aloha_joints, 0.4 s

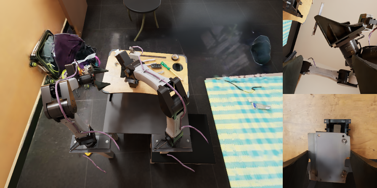R joints 38 106 83 -35 22 40, 380 9 116, 62 0 -78, -13 -99 -10, 71. L joints 16 99 49 0 77 -63, 341 147 156, 41 -90 -17, 40 0 92, 87. Camera -153 -33 892, 46 -2 -89, -1 -100 2
[0.274, 1.729, 0.855, 0.002, 1.338, -1.091, 1.00, 0.655, 1.849, 1.457, -0.617, 0.386, 0.705, 0.82]

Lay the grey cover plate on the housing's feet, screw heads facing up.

[0.287, 1.713, 0.885, 0.011, 1.346, -1.102, 1.00, 0.655, 1.908, 1.454, -0.573, 0.479, 0.652, 0.34]
